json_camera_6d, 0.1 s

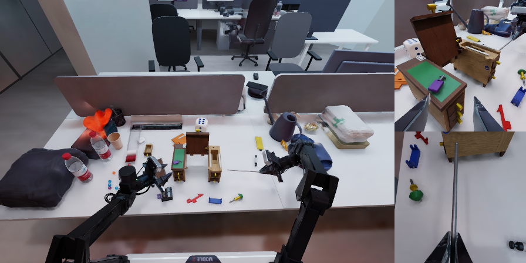R 330 202 862, -73 44 52, 11 -67 73, 5. L -134 174 778, 76 -29 58, 63 57 -53, 50. Camera 865, 1 -69 -72
{"right": {"position": [0.330, 0.202, 0.862], "rotation": [-0.677, -0.589, -0.441, 0.112, -0.674, 0.730], "gripper": 0.005}, "left": {"position": [-0.134, 0.174, 0.778], "rotation": [0.182, -0.765, -0.618, 0.627, 0.575, -0.526], "gripper": 0.050}}

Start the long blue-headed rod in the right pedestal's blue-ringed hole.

{"right": {"position": [0.319, 0.207, 0.862], "rotation": [-0.645, -0.603, -0.470, 0.073, -0.660, 0.747], "gripper": 0.000}, "left": {"position": [-0.134, 0.174, 0.778], "rotation": [0.183, -0.765, -0.618, 0.627, 0.575, -0.526], "gripper": 0.050}}
